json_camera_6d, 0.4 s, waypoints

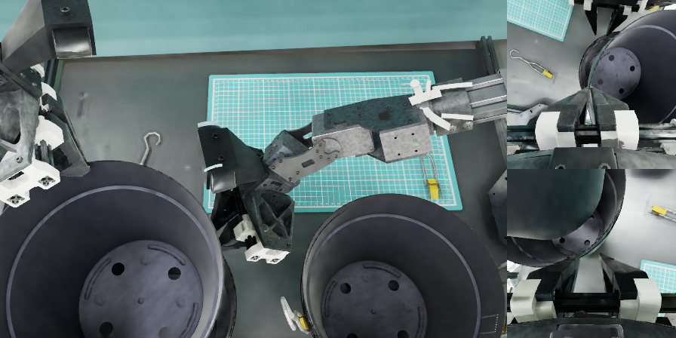R -44 85 620, -61 58 54, -23 -78 58, 27. L -180 -5 474, 36 47 81, 35 73 -58, 1. Camera 767, -2 -45 -89
{"right": {"position": [-0.044, 0.085, 0.620], "rotation": [-0.762, -0.227, -0.607, -0.228, -0.783, 0.579], "gripper": 0.027}, "left": {"position": [-0.180, -0.005, 0.474], "rotation": [0.865, -0.492, -0.096, 0.352, 0.733, -0.583], "gripper": 0.001}}

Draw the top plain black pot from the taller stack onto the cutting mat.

{"right": {"position": [-0.045, 0.087, 0.620], "rotation": [-0.764, -0.222, -0.606, -0.231, -0.782, 0.579], "gripper": 0.028}, "left": {"position": [-0.180, -0.014, 0.457], "rotation": [0.864, -0.494, -0.102, 0.349, 0.731, -0.586], "gripper": 0.000}}
